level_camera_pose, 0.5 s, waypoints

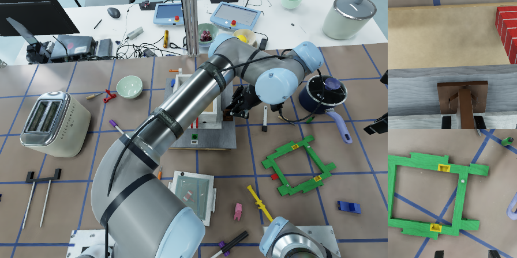R 459 462 206, 0 100 0, 85 0 53, 38. L 101 604 347, -51 86 3, -5 0 -100, 21. Camera 795, -5 91 41, 100 6 0
R615615302500600500585500553038 L525651337449586503495500400021

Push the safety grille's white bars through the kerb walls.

L530640337449586503495500400020
